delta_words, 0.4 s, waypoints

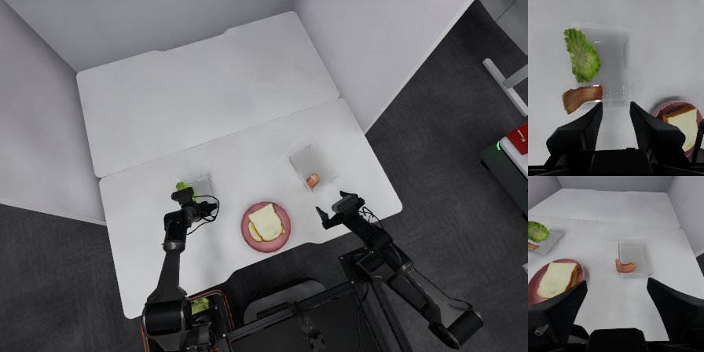R 238 915 192, -41 64 65, 85 1 53, 99. L -237 980 178, 6 95 31, 95 -15 29, 44. Camera 1103, 0 95 30, 100 0 0

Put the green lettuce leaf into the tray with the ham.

R tipaway 0 open 1 L left 81 up 4 away 35 tipaway 8 ccw 6 tipleft 15 close 1
